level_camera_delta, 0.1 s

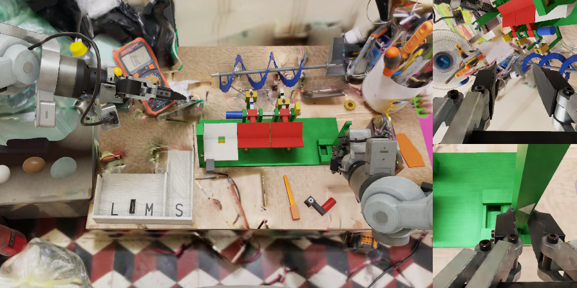R 281 800 383, 0 71 70, 100 -1 2, 12. L -81 613 402, 87 49 12, -47 72 50, 35. Camera 844, -1 90 44, 100 1 0

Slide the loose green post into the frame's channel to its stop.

R489499500500500501488 L500500500500500500501
